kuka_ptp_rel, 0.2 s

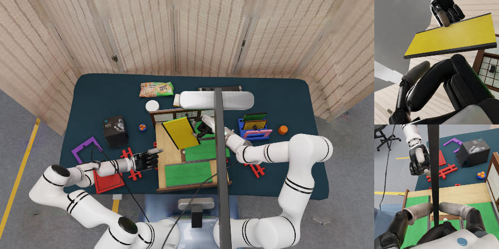R joints 96 -49 2 -120 3 34 13, 394 1 279, -20 78 -59, 97 8 -23, 7, tips 14 97 111, 5 110 147, -8 77 94, -25 82 77, -43 75 77. L joints -44 -62 3 -85 -45 -51 -2, 335 143 229, 55 -67 49, 26 -42 -87, 22, tips 18 96 115, 44 115 141, 34 76 79, 51 74 70, 61 80 51. Camera 15 45 1238, 40 -2 -92, -3 -100 1

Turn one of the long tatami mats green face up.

R: PTP_REL {A1 -8.87, A2 -8.39, A3 0.42, A4 -5.14, A5 -17.48, A6 18.18, A7 -3.95}
R: GRIP(0.0)
L: PTP_REL {A1 -1.95, A2 -0.93, A3 7.50, A4 6.55, A5 6.88, A6 -11.16, A7 -12.38}
L: GRIP(28.9)
